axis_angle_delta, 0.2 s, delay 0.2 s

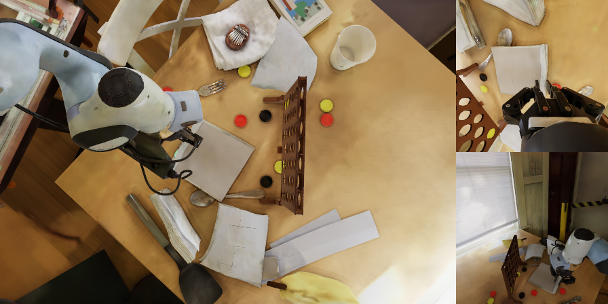R 504 108 33, 25 -5 -97, -96 11 -26, 24. Camera 626 81 921, -2 4 -100, 91 42 0

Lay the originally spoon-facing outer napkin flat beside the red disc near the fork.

position: -0.8 0.7 0.3; rotation: 0.64 -0.67 0.37 1.3; gripper: 3.0
